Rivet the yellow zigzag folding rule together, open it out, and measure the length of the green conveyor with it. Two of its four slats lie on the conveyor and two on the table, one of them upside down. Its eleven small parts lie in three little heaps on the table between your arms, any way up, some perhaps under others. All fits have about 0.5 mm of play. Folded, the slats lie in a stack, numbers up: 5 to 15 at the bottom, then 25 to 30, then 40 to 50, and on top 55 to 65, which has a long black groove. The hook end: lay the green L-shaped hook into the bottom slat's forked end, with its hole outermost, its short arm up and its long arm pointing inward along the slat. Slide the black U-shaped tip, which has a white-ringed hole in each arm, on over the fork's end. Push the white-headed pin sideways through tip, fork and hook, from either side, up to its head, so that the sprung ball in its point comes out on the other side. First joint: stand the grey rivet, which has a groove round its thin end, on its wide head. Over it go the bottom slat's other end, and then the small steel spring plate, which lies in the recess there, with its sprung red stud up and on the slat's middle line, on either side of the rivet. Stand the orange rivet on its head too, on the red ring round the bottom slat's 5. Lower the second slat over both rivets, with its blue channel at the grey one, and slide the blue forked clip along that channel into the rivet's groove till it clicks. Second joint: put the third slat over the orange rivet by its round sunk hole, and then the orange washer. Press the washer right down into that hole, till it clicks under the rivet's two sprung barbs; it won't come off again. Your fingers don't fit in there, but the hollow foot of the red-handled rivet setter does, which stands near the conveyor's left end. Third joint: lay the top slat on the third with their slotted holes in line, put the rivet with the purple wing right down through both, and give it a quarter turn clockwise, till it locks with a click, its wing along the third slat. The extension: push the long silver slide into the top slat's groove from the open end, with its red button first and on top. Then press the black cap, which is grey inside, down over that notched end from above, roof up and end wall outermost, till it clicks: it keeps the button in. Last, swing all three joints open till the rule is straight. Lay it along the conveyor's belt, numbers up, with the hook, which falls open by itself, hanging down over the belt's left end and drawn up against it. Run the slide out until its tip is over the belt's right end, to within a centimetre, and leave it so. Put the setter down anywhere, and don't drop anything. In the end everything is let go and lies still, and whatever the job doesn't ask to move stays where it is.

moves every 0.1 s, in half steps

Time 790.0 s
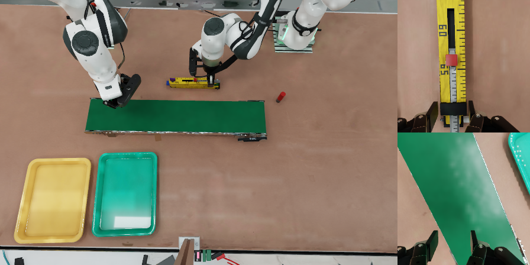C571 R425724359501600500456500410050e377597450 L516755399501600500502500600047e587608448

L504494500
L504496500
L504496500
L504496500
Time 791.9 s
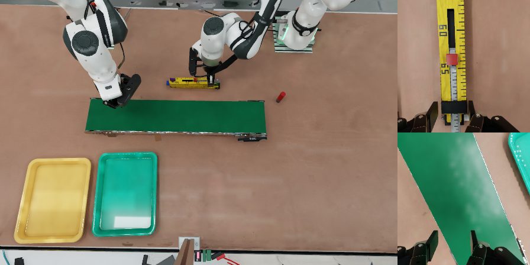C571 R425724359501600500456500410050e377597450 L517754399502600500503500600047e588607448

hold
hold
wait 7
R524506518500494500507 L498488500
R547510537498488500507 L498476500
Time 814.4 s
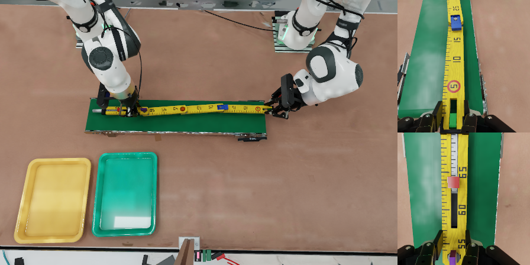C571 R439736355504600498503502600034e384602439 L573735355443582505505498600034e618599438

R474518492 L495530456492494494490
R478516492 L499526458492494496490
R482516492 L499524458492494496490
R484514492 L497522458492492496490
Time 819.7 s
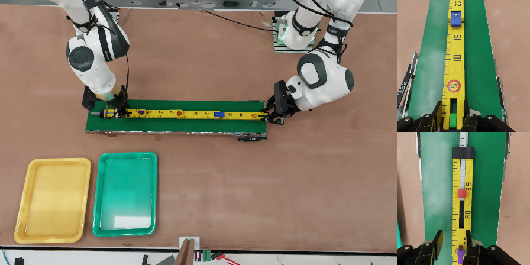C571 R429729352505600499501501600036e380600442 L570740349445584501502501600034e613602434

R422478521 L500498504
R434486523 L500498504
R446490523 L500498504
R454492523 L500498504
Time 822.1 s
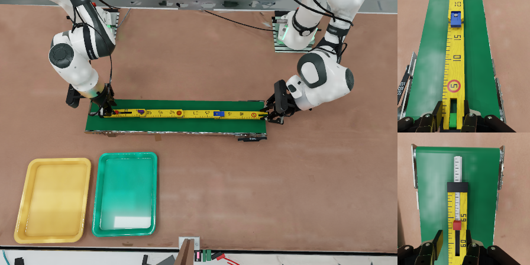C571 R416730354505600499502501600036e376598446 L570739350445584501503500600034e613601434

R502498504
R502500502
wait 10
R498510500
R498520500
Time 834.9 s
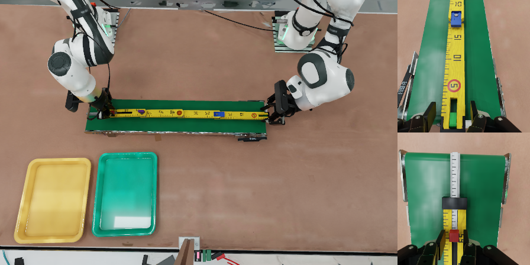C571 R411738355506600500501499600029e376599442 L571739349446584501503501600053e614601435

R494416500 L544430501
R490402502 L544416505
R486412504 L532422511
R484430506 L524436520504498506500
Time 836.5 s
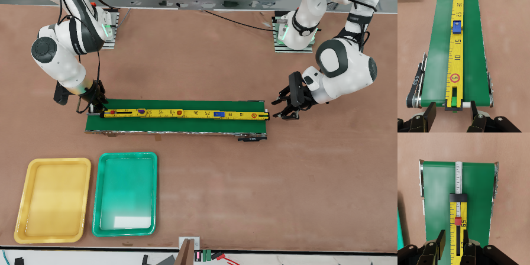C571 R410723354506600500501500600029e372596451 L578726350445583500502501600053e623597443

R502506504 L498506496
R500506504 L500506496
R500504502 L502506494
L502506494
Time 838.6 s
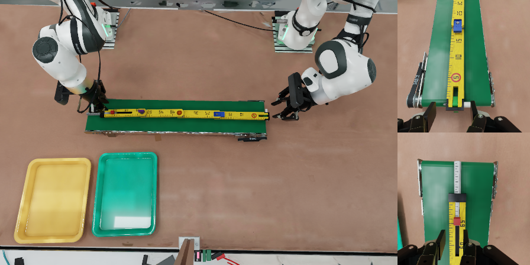C571 R410724355506600500501500600029e372596451 L578727349445584500502501600053e622597442

hold
hold
hold
hold
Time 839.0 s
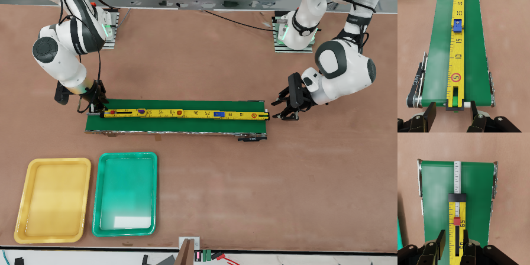C571 R410724355506600500501500600029e372596451 L578727349445584500502501600053e622597442

hold
hold
hold
hold
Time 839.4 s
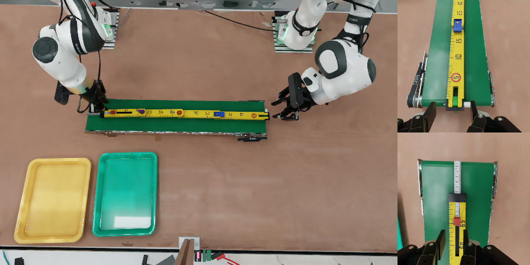C571 R410724355506600500501500600029e372596451 L578727349445584500502501600053e622597442

hold
hold
hold
hold
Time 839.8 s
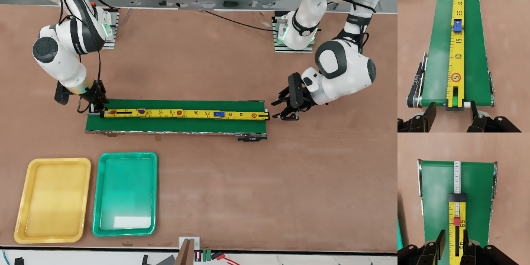C571 R410724355506600500501500600029e372596451 L578727349445584500502501600053e622597442

done
